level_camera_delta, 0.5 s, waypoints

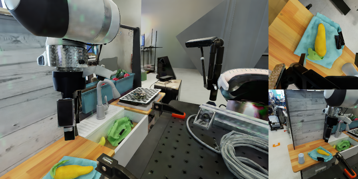R -163 218 302, -2 99 -14, 27 -13 -95, 85. Camera 373, 0 31 95, 100 0 0

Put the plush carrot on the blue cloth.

R499499499500501500499
